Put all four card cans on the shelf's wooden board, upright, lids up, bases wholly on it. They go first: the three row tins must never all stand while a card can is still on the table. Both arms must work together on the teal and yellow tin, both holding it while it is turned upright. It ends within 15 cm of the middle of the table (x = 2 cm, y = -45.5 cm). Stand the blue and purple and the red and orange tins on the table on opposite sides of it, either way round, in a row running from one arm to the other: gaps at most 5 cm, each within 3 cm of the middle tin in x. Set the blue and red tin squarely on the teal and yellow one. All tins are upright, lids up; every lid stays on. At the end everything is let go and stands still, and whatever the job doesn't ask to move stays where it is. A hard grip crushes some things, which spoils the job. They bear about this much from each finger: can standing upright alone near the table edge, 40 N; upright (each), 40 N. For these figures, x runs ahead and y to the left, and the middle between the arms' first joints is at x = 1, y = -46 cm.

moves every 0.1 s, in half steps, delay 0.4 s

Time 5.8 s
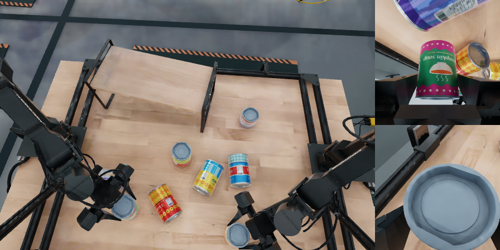C564 R532683256428562469461502592061 L461674274563568462551500586062

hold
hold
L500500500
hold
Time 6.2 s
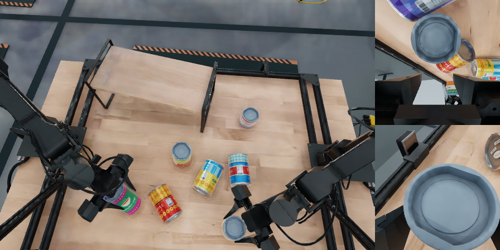C564 R531681257428562469462502592061 L461673277564568464549500587053

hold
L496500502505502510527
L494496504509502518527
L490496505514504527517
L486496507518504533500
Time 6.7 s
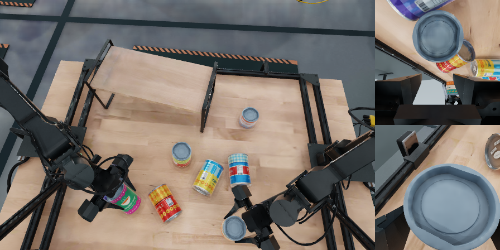C564 R531681257428562469462502592061 L461673277564568464549500587053

L484494507518504535500
L484496507518504537500
L482500509518504537500
L482500509518504537500
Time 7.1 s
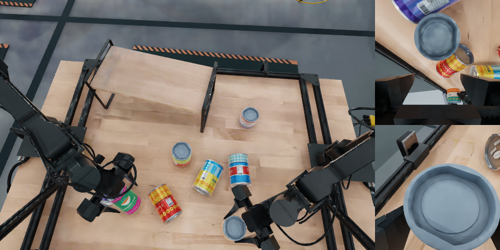C564 R531681257428562469462502592061 L460671278548583471551501586079

L482506509518504535500
L482510509516504537500
L482520509518504537500
L480528509518504535500
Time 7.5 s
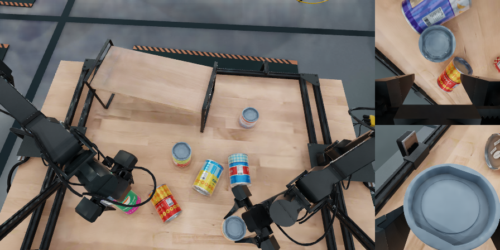C564 R531681257428562469462502592061 L457671280528594480552503585079

L486546505511504523500
L494558500507502512500
L500558496
L498554496
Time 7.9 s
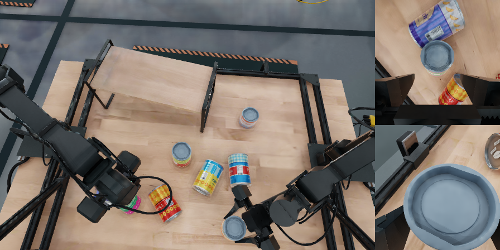C564 R531681257428562469462502592061 L454674282503600492553505584079

L500540498500500500491
L500530498500500500491
L500514498500500500483
L498504500500500502488
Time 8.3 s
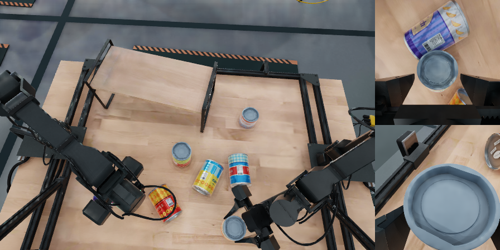C564 R531681257428562469462502592061 L453686281498600495554506584078

L498500500500500502493
hold
hold
hold
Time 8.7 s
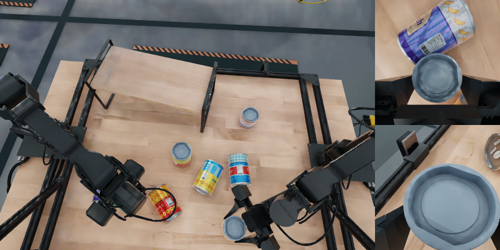C564 R531681257428562469462502592061 L453688281497600495554506584064

L500478500498496500490
L500454502498494500490
L501448512492480500490
L499458520488468503490
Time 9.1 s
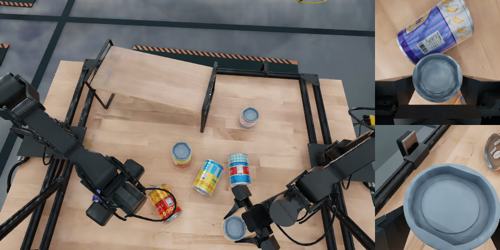C564 R531681257428562469462502592061 L453688281497600495554506584063

L499468524486462505490
L500472528488462505490
L499484516492478502490
L498494506496492502490
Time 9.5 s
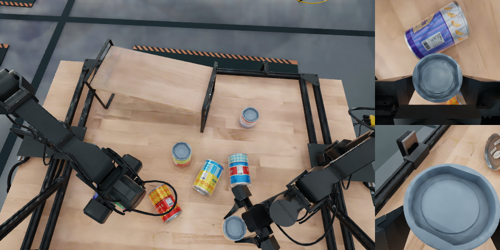C564 R531681257428562469462502592061 L453680284498599490543510590063

hold
hold
hold
hold
